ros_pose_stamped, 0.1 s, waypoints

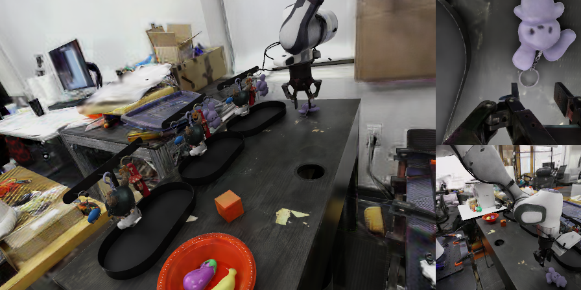R 510 -383 52, 0 -1 -100, -100 -8 0, 45. Camera 243 539 449, 54 -70 -46, -84 -50 -22
pose: {position: {x: 0.5105, y: -0.3833, z: 0.0520}, orientation: {x: 0.736, y: -0.677, z: 0.001, w: 0.003}}
gripper: {position: 0.0453}

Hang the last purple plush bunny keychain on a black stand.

pose: {position: {x: 0.5131, y: -0.3832, z: 0.0518}, orientation: {x: 0.734, y: -0.679, z: 0.001, w: -0.001}}
gripper: {position: 0.0454}
